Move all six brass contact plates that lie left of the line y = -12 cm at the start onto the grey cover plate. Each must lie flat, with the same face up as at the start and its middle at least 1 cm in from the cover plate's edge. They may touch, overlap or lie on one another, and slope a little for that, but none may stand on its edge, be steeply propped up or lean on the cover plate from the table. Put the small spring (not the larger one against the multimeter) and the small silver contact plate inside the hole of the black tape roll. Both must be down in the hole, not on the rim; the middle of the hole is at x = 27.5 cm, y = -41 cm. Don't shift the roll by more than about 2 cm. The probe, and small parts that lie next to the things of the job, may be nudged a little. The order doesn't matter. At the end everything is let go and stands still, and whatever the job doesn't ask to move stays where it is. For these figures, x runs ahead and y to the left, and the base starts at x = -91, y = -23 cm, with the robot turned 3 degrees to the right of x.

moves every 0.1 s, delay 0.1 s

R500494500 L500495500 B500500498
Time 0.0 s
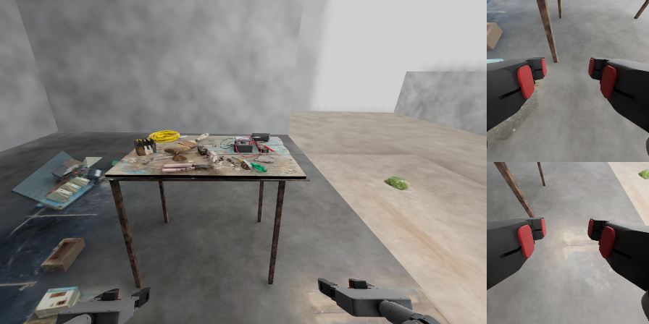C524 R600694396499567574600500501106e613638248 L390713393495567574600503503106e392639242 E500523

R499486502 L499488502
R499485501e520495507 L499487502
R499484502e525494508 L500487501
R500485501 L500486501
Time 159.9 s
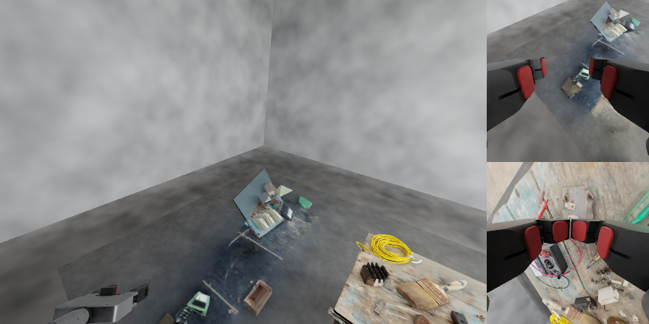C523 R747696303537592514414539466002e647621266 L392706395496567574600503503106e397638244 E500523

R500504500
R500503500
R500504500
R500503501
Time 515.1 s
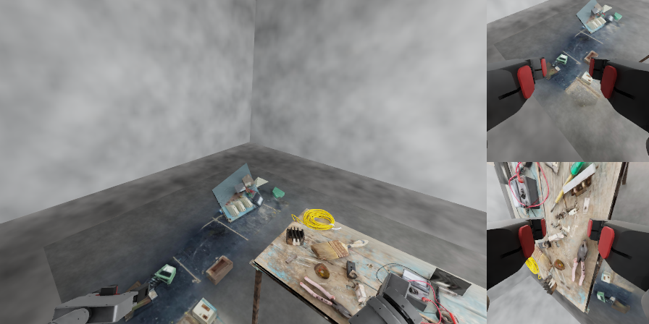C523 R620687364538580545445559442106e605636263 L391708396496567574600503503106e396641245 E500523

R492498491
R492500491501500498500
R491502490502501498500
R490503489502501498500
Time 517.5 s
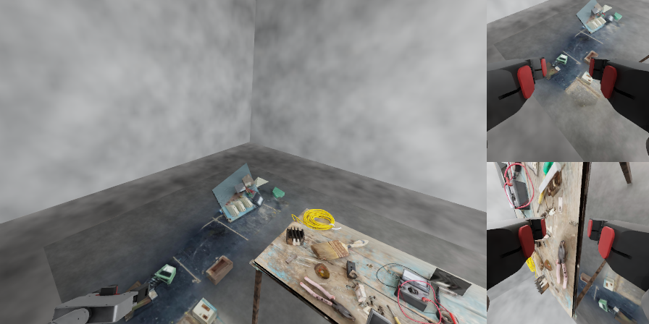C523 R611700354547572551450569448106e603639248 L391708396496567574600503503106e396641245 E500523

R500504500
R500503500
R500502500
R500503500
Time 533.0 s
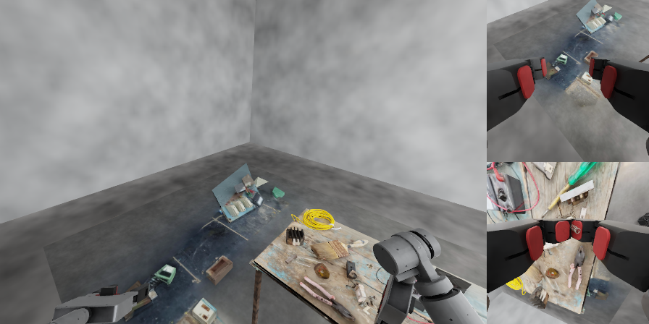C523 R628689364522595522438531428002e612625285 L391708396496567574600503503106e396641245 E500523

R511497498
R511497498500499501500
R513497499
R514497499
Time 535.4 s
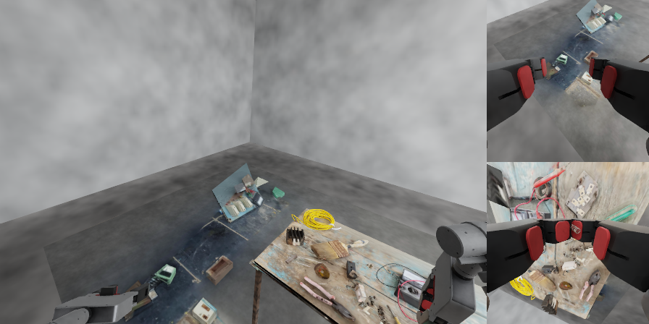C523 R660683364518596523443529423002e632619284 L391708396496567574600503503106e396641245 E500523

R513499503
R512499504500499500500
R513499505
R514499504500499500500
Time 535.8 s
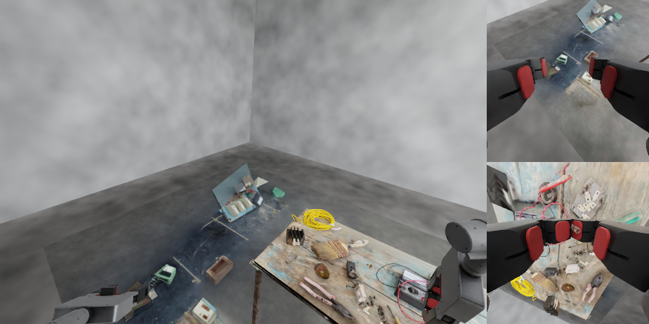C523 R666683365517596523444529423002e635617285 L391708396496567574600503503106e396641245 E500523

R513499504
R513499505500499500500
R509500504
R508500503
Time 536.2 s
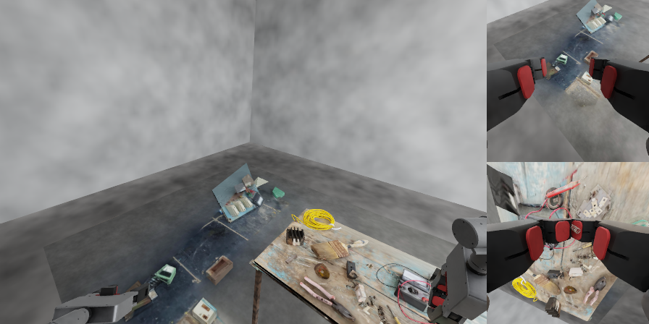C523 R671683367517596523445529422002e638614286 L391708396496567574600503503106e396641245 E500523

R510500504500499501500
R510500505
R508499504
R507499504
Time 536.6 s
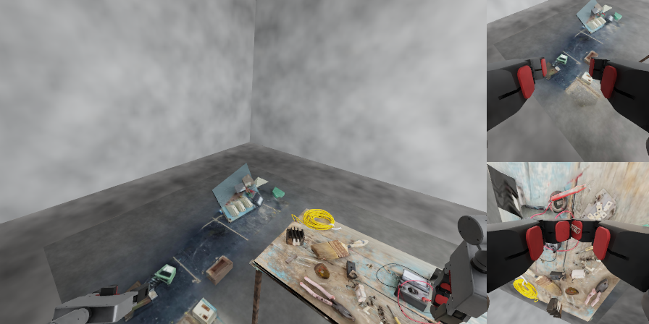C523 R675683369516596523445528421002e640612287 L391708396496567574600503503106e396641245 E500523

R507500504500499500500
R506500503
R505500502
R504500502
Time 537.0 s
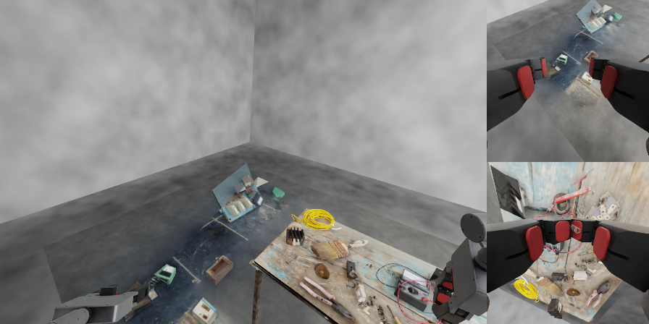C523 R677683370516596523446528421002e641611287 L391708396496567574600503503106e396641245 E500523

R504500503
R504500503
R504500502
R504500502
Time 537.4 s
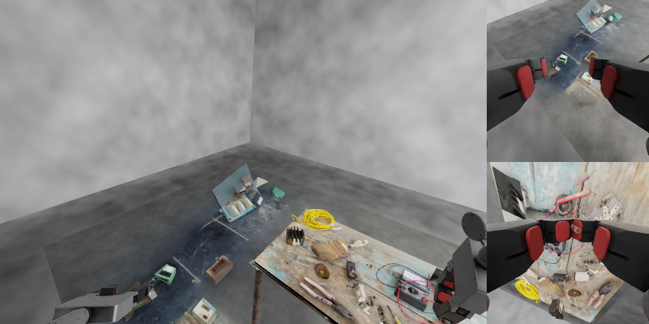C523 R679683371516596523446528421002e641610288 L391708396496567574600503503106e396641245 E500523

R503500502500499500500
R503500502
R503500502
R503500502
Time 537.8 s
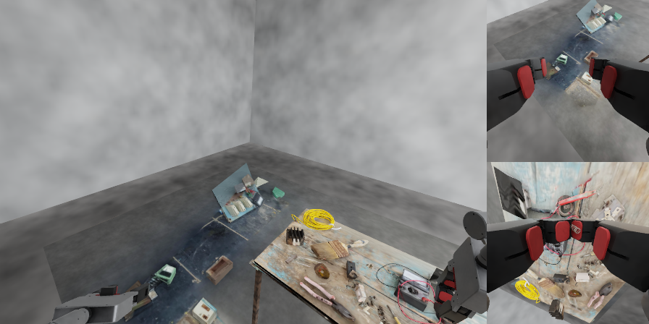C523 R681684372515596523447528420002e642609288 L391708396496567574600503503106e396641245 E500523

R502500501
R502500501
R503500502
R503500502
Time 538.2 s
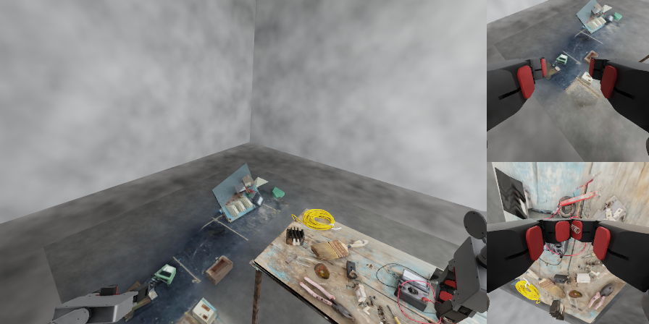C523 R682684372515596523447528420002e642608289 L391708396496567574600503503106e396641245 E500523

R503500502
R502500502
hold
hold
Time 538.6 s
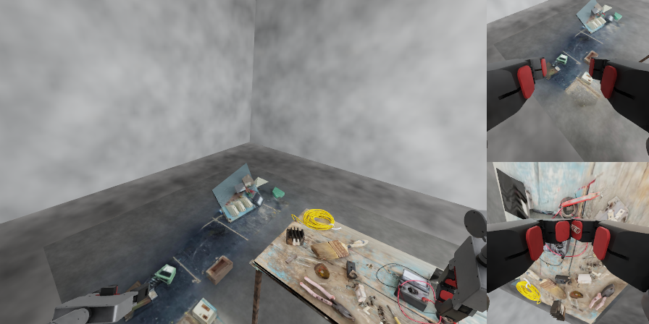C523 R683684373515596523447528420002e643607289 L391708396496567574600503503106e396641245 E500523

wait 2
R503501500500498501500
R507502499499497501500
R509503499499497502500
R509504500500497502500
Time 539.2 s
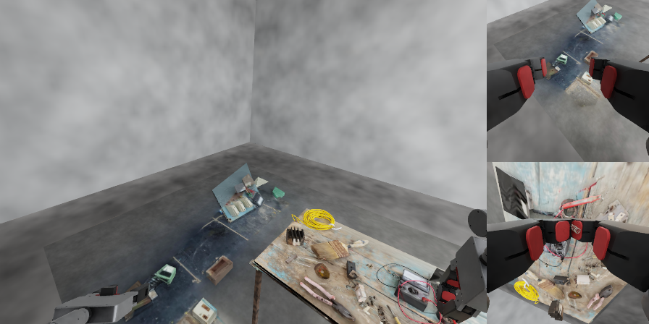C523 R684685373514596523449526418002e644606289 L391708396496567574600503503106e396641245 E500523

R509504499500497502500
R506503499
R505504500500499501500
R505505500500498502500
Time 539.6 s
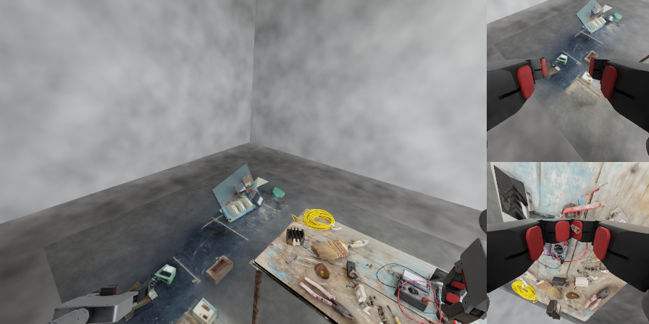C523 R688686372511597523451525416002e646603289 L391708396496567574600503503106e396641245 E500523

R504505500500497502500
R504504500
R504504500500498501500
R503503500
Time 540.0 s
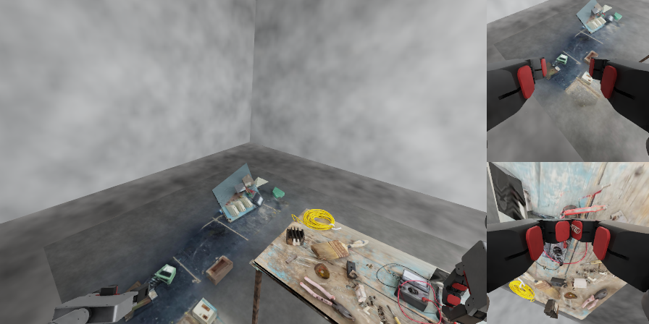C523 R690689372507597523454524414002e648602289 L391708396496567574600503503106e396641245 E500523

R502503500500499501500
R501504500
R501503500500499501500e506495498
R501503500500498501500e506494498
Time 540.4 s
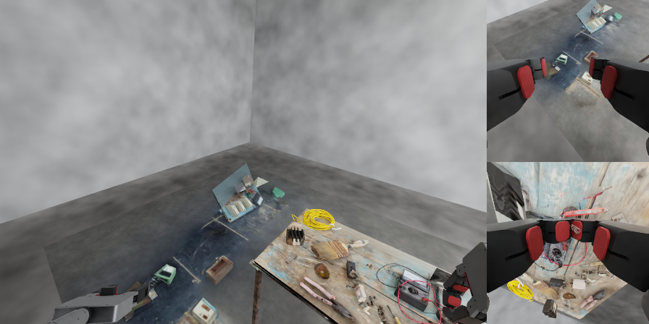C523 R690690372506597523455523414002e648600290 L391708396496567574600503503106e396641245 E500523

R502503500
R502503500500499501500
R501504500
R501504500500499501500
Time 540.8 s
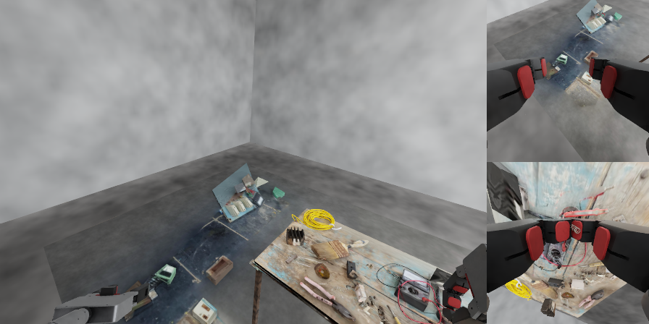C523 R691692372504597523456522413002e650599289 L391708396496567574600503503106e396641245 E500523

hold
R500501501500499501500
R500503500
R501503500500499501500
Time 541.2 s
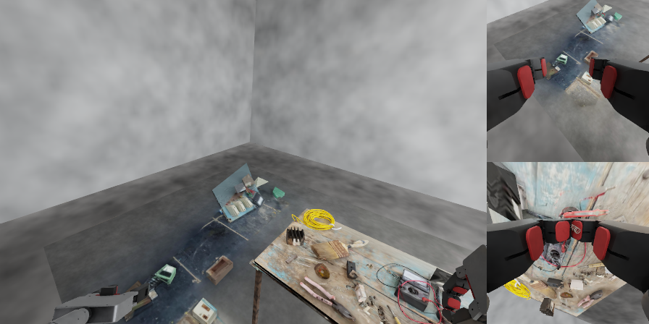C523 R691693372502597523457522412002e650597290 L391708396496567574600503503106e396641245 E500523

R501503500
hold
hold
hold
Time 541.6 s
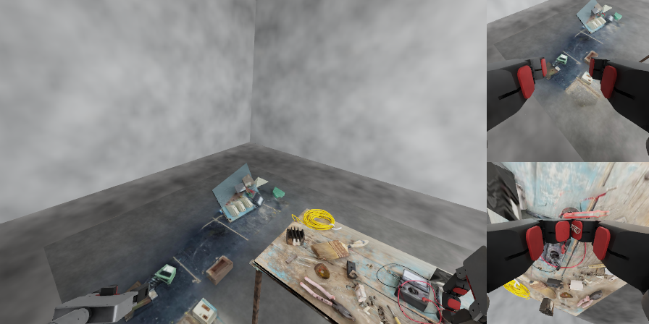C523 R691694372501597523458521412002e650597290 L391708396496567574600503503106e396641245 E500523

hold
R500500501500499500536
R501500503500499500536
R501500502500500500508
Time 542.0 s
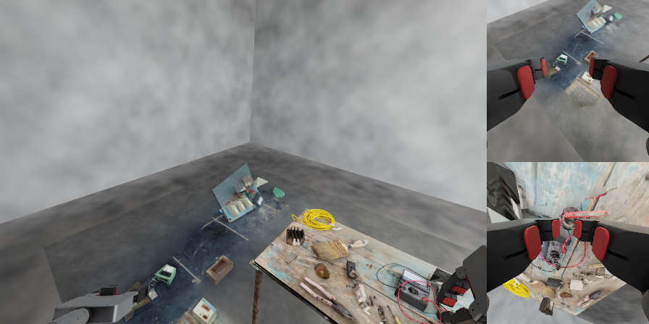C523 R691693373501597523458522412036e650596291 L391708396496567574600503503106e396641245 E500523

R500500500500500500508
hold
hold
R500500500500500500505
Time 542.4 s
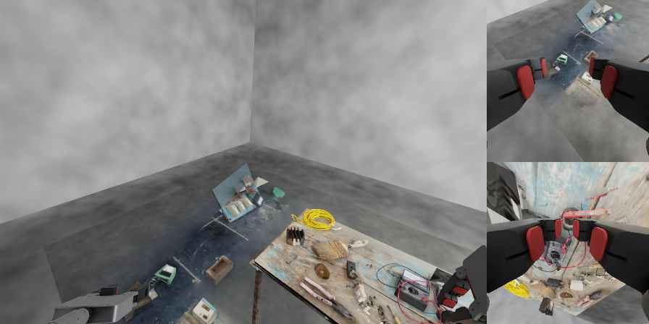C523 R692694373501597523458521412029e650596291 L391708396496567574600503503106e396641245 E500523

R500500500500500500511
hold
hold
R500496500500500500508
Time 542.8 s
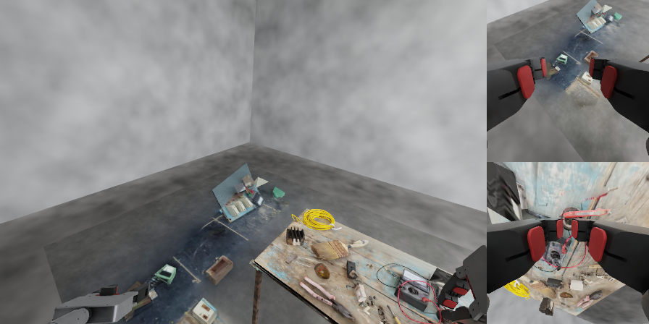C523 R692694373501597523458521412027e650596291 L391708396496567574600503503106e396641245 E500523

R500492500500500500515
R500489500
R499486499
R499490499500500500508
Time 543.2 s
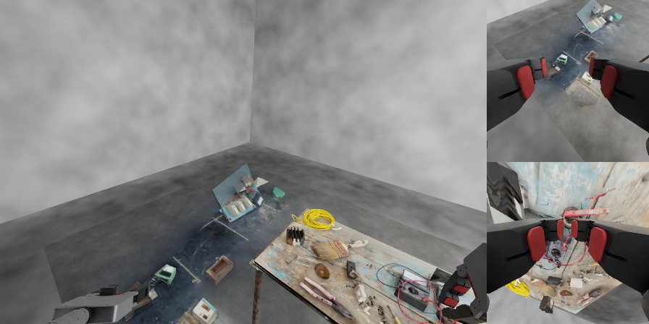C523 R691690373501597523459521411029e651595291 L391708396496567574600503503106e396641245 E500523

R500496499500500500511
hold
hold
R500500500500500500507
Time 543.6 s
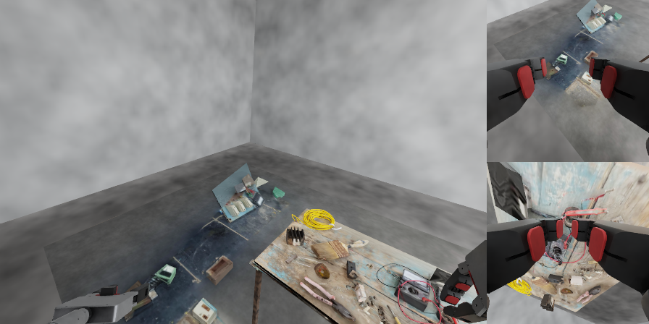C523 R691688373501597523459522412030e651595291 L391708396496567574600503503106e396641245 E500523

R500500500500500500511
hold
hold
R500500500500500500511
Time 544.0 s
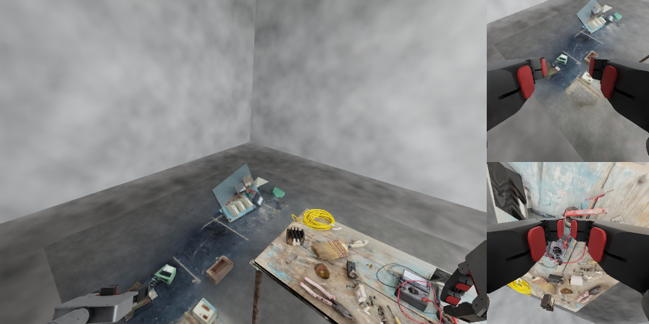C523 R691688373501597523459522412030e651595291 L391708396496567574600503503106e396641245 E500523

R500500500500500500512
hold
R500500500500500500505
R500500500500500500509
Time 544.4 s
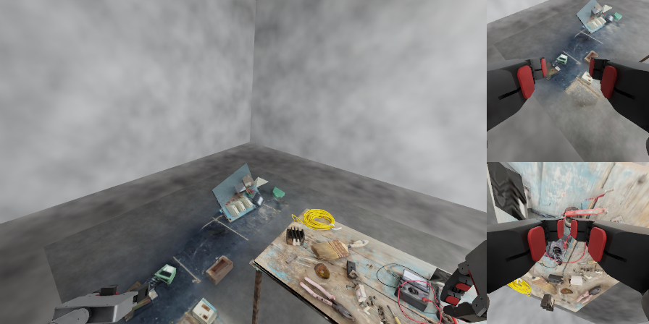C523 R691688373501597523459522412037e651595291 L391708396496567574600503503106e396641245 E500523

R500500500500500500512
hold
hold
R500500500500500500515
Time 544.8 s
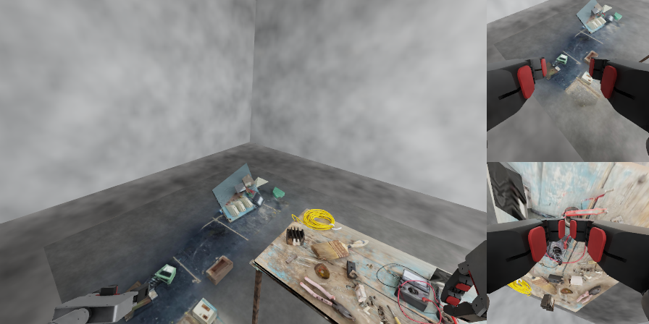C523 R691688373501597523459522412042e651595291 L391708396496567574600503503106e396641245 E500523

hold
hold
hold
R500500501500500500510
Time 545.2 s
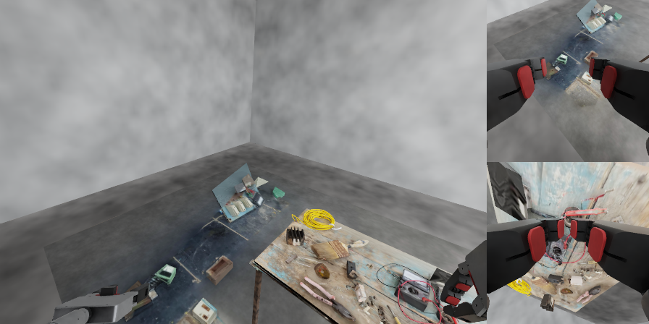C523 R691688373501597523459521411038e651595291 L391708396496567574600503503106e396641245 E500523

R500500500500500500507
hold
hold
R500500500500500500508
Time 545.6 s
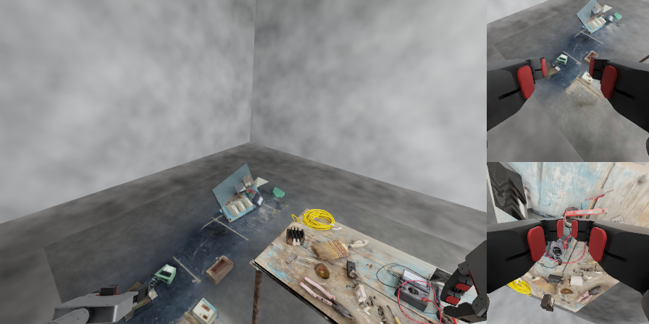C523 R691688372501597523459521411031e651595291 L391708396496567574600503503106e396641245 E500523

R500500500500500500509
hold
hold
R500500500500500500508
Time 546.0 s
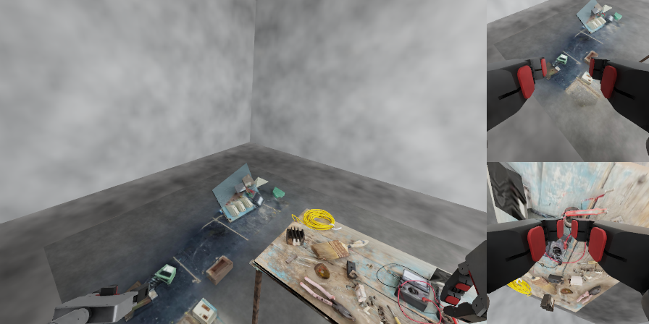C523 R691688373501597523459521411028e651595291 L391708396496567574600503503106e396641245 E500523

R500500500500500500512
hold
hold
R500500501500500500510
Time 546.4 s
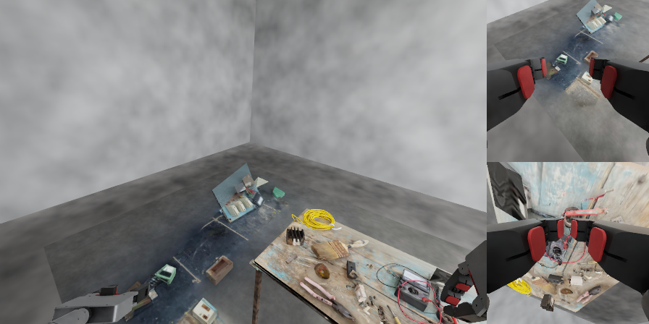C523 R691688373501597523459521411033e651595291 L391708396496567574600503503106e396641245 E500523

R500500500500500500509
hold
hold
R500499501500500500508
